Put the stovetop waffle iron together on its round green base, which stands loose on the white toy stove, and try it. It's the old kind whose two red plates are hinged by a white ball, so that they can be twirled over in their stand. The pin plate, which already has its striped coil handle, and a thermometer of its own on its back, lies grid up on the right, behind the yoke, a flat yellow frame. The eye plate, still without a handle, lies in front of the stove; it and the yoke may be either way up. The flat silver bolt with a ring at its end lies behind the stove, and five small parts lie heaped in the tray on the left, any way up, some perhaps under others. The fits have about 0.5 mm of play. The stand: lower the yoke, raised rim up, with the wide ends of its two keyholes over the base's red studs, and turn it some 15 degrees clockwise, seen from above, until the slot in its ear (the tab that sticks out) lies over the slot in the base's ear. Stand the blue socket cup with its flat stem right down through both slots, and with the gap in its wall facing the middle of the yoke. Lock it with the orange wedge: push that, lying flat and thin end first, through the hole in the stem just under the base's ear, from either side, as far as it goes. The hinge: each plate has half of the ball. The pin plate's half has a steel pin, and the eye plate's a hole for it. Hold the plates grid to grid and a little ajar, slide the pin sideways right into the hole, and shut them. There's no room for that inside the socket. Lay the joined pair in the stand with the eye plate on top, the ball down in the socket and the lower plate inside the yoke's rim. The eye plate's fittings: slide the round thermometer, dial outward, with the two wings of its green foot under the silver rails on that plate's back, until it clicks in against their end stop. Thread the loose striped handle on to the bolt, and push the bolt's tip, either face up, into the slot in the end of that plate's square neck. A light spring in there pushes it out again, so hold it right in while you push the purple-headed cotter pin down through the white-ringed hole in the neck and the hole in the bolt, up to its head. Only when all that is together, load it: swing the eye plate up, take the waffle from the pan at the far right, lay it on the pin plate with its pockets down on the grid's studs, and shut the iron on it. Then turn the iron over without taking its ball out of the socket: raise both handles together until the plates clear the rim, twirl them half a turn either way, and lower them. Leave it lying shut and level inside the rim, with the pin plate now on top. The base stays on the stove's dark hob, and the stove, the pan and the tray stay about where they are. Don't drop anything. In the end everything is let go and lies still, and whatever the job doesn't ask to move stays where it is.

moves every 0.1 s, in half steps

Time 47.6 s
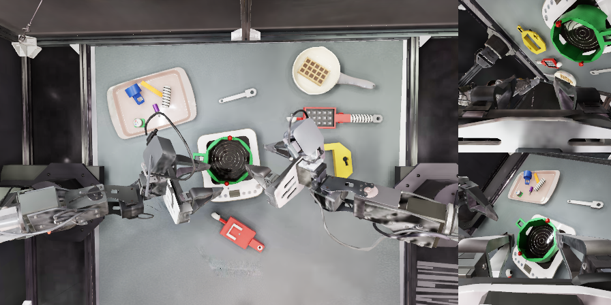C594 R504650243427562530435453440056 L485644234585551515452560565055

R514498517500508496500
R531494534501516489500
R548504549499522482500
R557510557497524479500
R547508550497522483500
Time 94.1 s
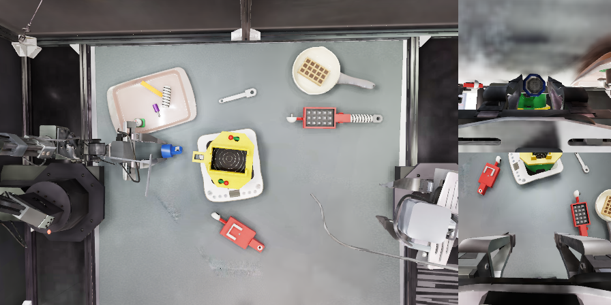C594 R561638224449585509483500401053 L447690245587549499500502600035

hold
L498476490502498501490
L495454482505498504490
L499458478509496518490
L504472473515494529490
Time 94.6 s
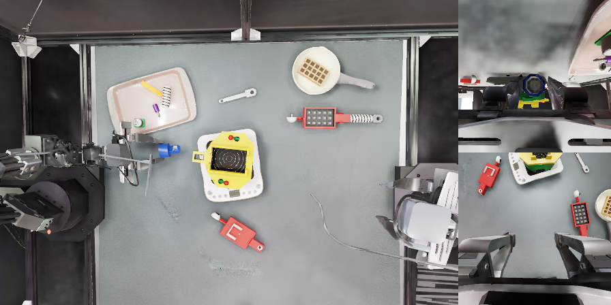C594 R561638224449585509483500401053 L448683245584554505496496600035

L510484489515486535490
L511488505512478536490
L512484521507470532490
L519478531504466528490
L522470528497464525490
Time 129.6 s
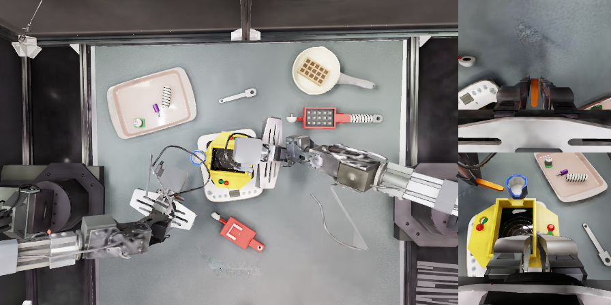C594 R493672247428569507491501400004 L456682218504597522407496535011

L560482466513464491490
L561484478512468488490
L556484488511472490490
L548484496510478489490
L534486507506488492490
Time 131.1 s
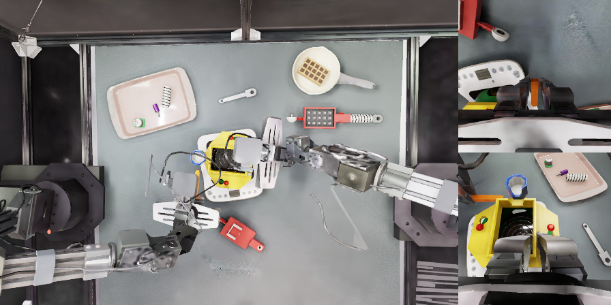C594 R493672247428569507491501400004 L468680219504594533401501510011

L509490504
L508490502
L504494502
L502496501
L503494499
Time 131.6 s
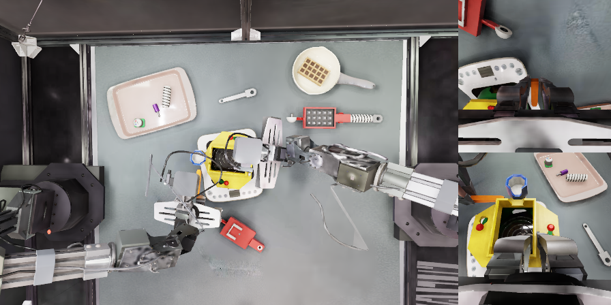C594 R493672247428569507491501400004 L469680219505594533401502510011

hold
hold
hold
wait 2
L499500506499500502490
L501502512500500504490
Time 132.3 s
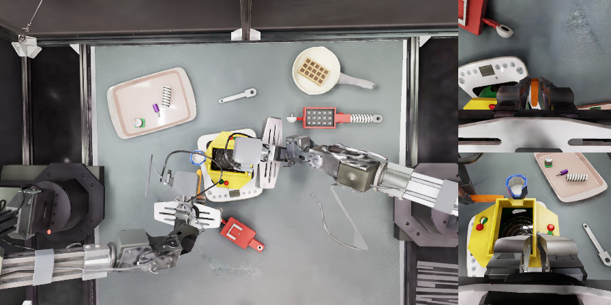C594 R493672247428569507491501400004 L469679220505594533400502510011

L500502513
L500504513
L499506513500500504490
L499506513
L499508513
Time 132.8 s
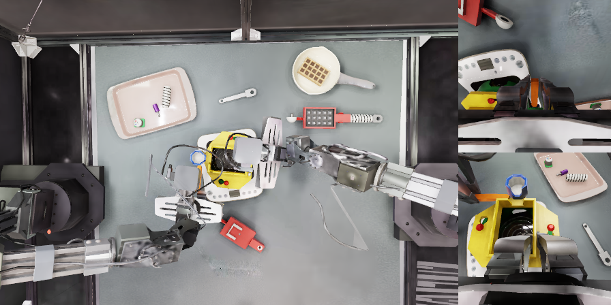C594 R493672247428569507491501400004 L469678222504594533400501509011

L498508510
L499508511
L499510511
L499510511
L500510515
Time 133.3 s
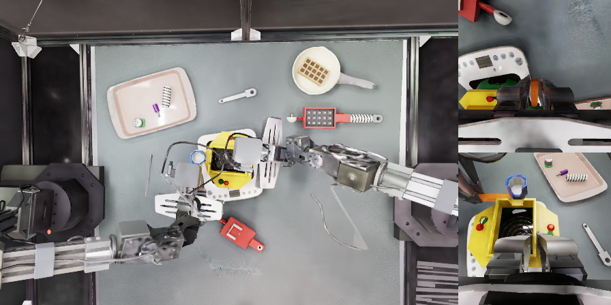C594 R493672247428569507491501400004 L469678224504594533400501509011

L501508518
L500508524
L500506529
L500506529
L500500500500500500490
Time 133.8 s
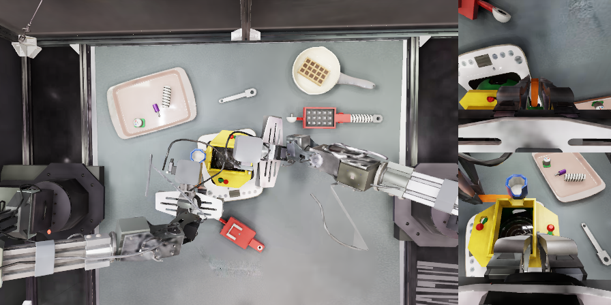C594 R493672248428569508490501401004 L469678225504595532401500510011

L500500500
R500500496
hold
R500500496 L499502502
R500498496 L499504502502502501490
L498504504
R500500496 L497506505503504503490
L497508507502504505490
L497508507502504505490
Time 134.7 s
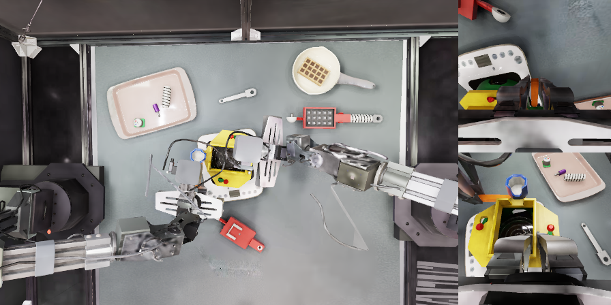C594 R493672248428569508490501401004 L469678225504595532401500511011

L498508510
L499508513
L498508519
L500506524
L503504528
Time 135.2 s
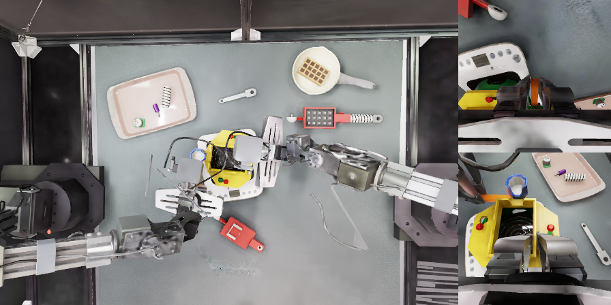C594 R493672248428569508490501401004 L469679227503594533401499512011

L503504528
L503504517
L501504516
L502502519
R500500496 L503502517
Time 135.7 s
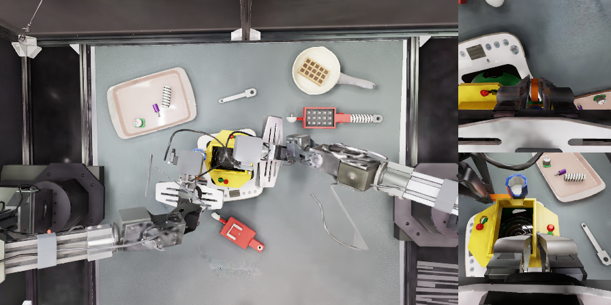C594 R493672248428569508490501401004 L469679230502594533401498512011

L505500518
L504500520
L504502515
L506500511
R500500496 L503502508
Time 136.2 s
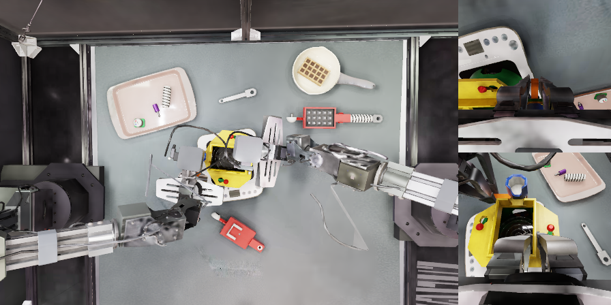C594 R493672248428569508490501401004 L469679232502594533401498512011

L503500508
L504500506
L503502508
L504502506
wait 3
R500498500 L500502500500500500514
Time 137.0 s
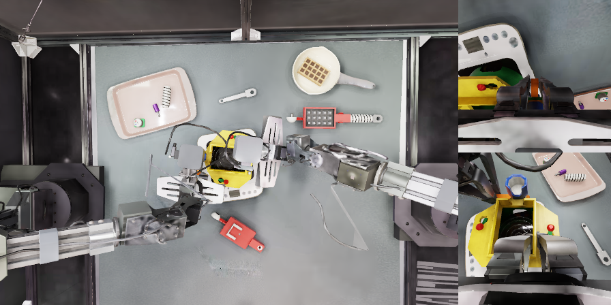C594 R493672248428569508490501400004 L470679233502594533401498512012

R499498502 L499502502500500500508
hold
L495504497
L495502482
L492502465
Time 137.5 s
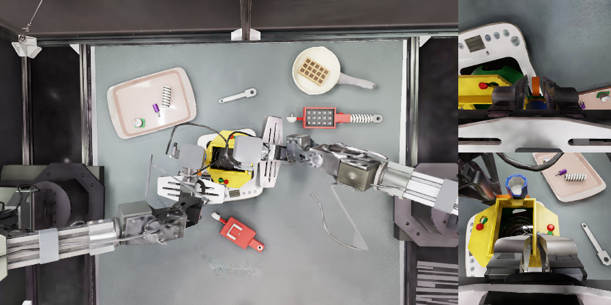C594 R493672248428569508490501400004 L470678233503594533401499512019

L492500459
L491502456
L491502472499500502481
R500498504 L491502485499500502481
L493502492499500502493
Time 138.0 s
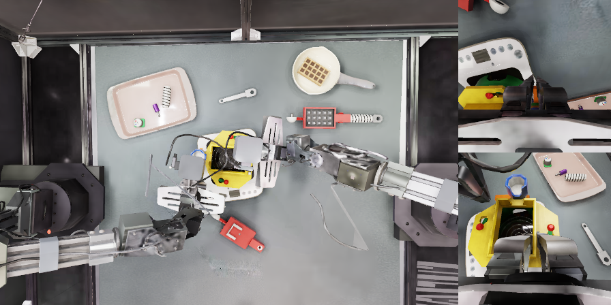C594 R493672248428569507490501400004 L470678228503594533401499512000

L493502492
L493502492
L493502492
L494502495
L495502497
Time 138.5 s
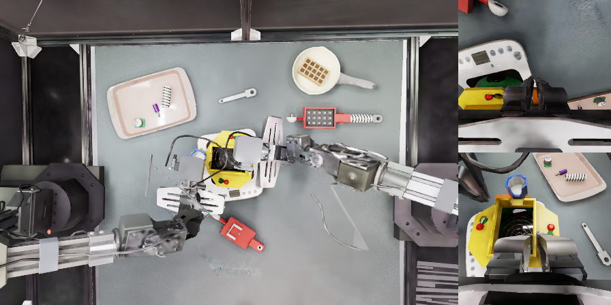C594 R493672248428569507491501400004 L470679227502594533401498512000

L497500505
R500498504 L499500513
L498500519
L501498522
R500500500 L501498522
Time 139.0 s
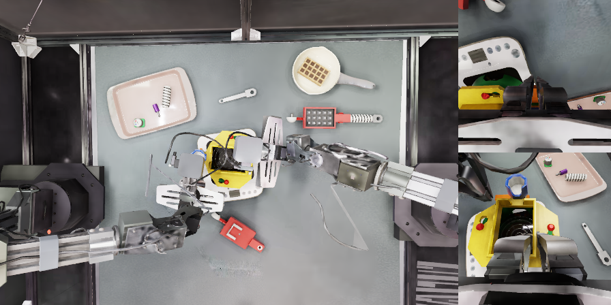C594 R493672248428569507491501400004 L469679229502594533401498512000

R501500498 L502498521
R498500495 L502498521
R498498490 L503498526
R498502486 L504498530
R497500483 L503498537
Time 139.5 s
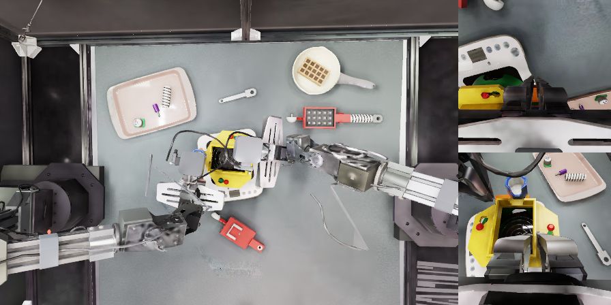C594 R493672248428569508490501401004 L470679229502595532401497514000

R499500482 L503498537
R497500479 L502496538
R497498479 L504496535
R497500477 L502498534503494499500
R498500481 L503496523503494499500
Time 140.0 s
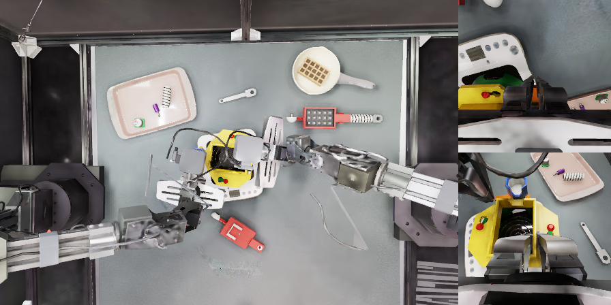C594 R493672248428569509488501401004 L470679230502595532401497514000

R498500490 L502496514503494499500
R497500492 L501498512
R499500493 L504496506
R500500496 L503498499
R499500497 L503496495
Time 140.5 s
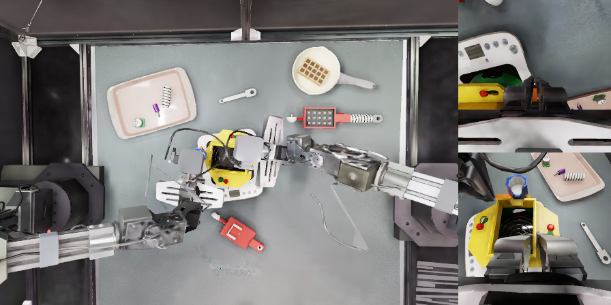C594 R493672248428569508489501401004 L469679230501595533401497511000

R498500499 L504498491
R498500499500500500514 L502498490
R500500500500500500514 L503498493
R497498501500500500511 L503498495
R498498504
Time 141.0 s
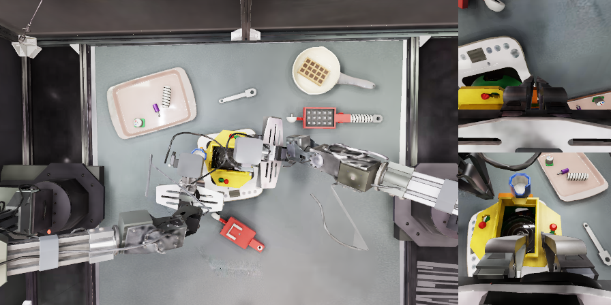C594 R493673247428569507492501400016 L469679228501594533401497511000

R497500505
R497496505
R497498503
R497498503
R498496504
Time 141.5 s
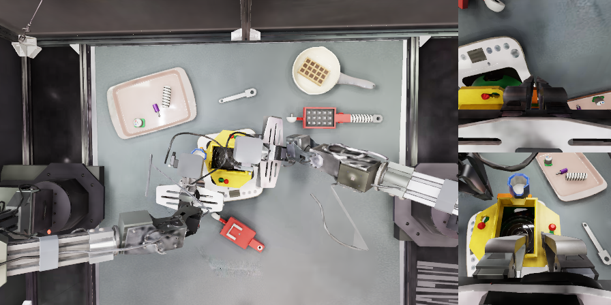C594 R493672248428569507491501400016 L469679228501594533401497511000

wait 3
R500502500 L500480485499500497514
L500462467499500497506
R507484499 L499466440486496496509
R515468500 L500478423473492492505
R512468499 L503488446477492494505
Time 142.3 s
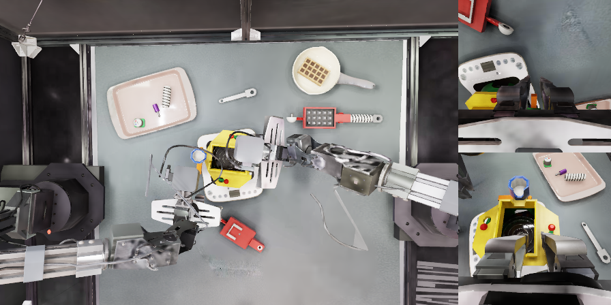C594 R494670247428569507490500400016 L468674219502597525400500508011

R533462511504498500500 L505496452475490493507
R552460522503496497500 L505504445470488493507
R553466524 L507504451473490492500
R561482535503500495507 L507504457477490494506
R572496535502498490507 L507504457475490493505
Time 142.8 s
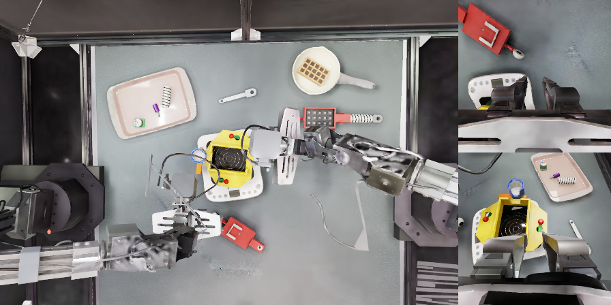C594 R502663251429570507493502400021 L470675208506600507400506499021

R580498541505498489500 L506506454474488495500
R560502532502500490500 L501506470482492496500
R561504526502500490500 L500506471482490496506
R572510526501498487500 L504504467478488494506
R584512532502498486500 L507504461474486495500
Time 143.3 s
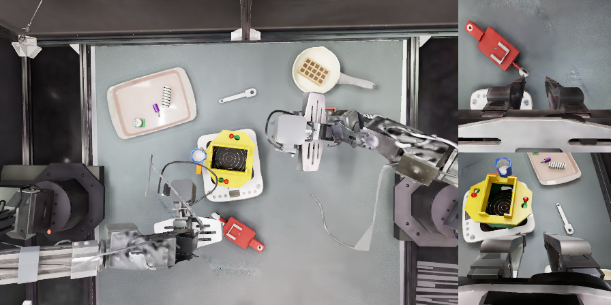C594 R515662259434575508495506400023 L472675200511599492401510490028

R561510526502500490500 L505504474482490496500
R563512520501500489506 L506504477482488496500
R572518516500498487506 L509504476480486495500
R587520522499500484500 L511502472477484494500
R565516517499500488500 L508504484484488497500
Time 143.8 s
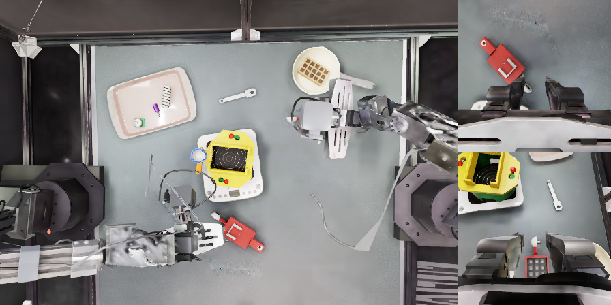C594 R529663265440580509496508400028 L474675193517596479403513480028

R565518512499500488500 L509504486484486497509
R574522508498498486500 L511504485482482496509
R588526510497500483500 L515506483478480494505
R566520509497502488500 L509506491486486498500
R565524502495500487505 L511506494486484498505
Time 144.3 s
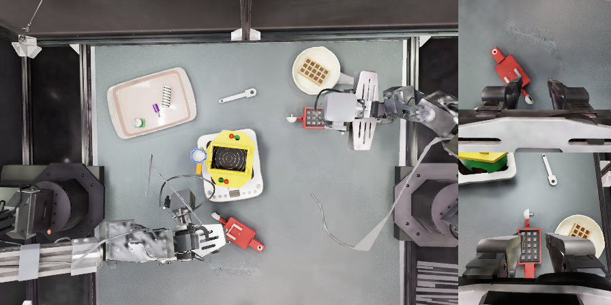C594 R543666268447585508498508400029 L478674189524592469406514469038

R573526499496498485505 L515506491484480497505
R589530499495500482500 L518508491480476495500
R565524497495502487500 L511508496486484498500
R563528492492500488500 L513508501487482499505
R571534484491498485500 L517508501486478498505
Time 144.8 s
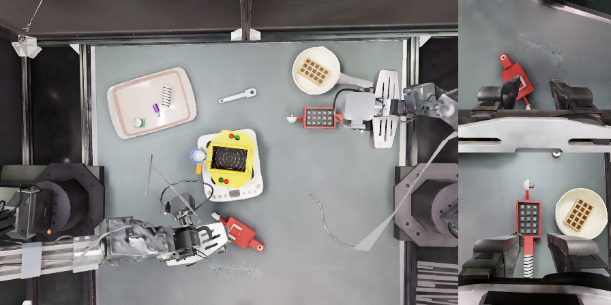C594 R556670268456590506500507400032 L481673186532587463411513455044

R585540487491500482500 L518510499481474498500
R562530489492502488500 L512510503487480499500
R551546486492502490500 L516510508485476500505
R549566481490500489500 L525510512481468498505
R538554485492500490500 L518512513486474498500
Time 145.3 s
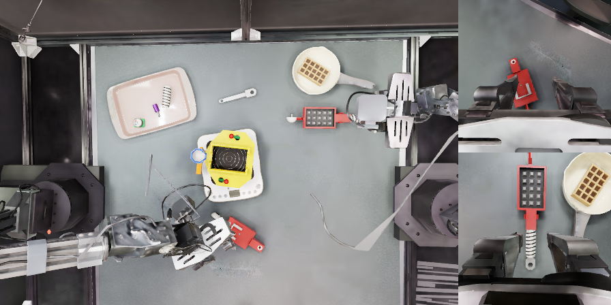C594 R568677267463593504500504400032 L486672185542581459421510440050

R523558489492502494500 L518516517487470499500
R511566490495502497500 L521520521485464500500
R510556489495502497500 L518518519488472501500
R510534487495502497500 L515526525489470504500
R510520487495502497500 L513532528489468504500
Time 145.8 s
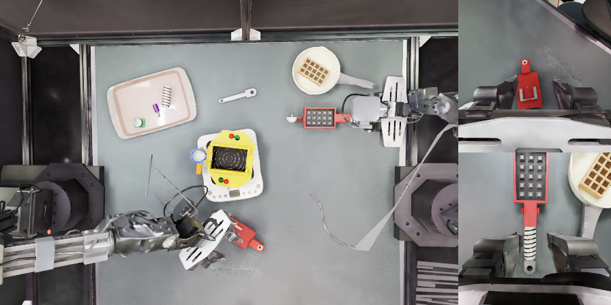C594 R569685268465593504501504400032 L491674187551577461435505424050

R511516485495502497500 L511532529491472505500
R510514487494502499500 L504534524496480505500
R509514486494502499500 L499536517497488505500
R511516485495502497500 L497534512498492504500
R510510489 L495532511498494504500
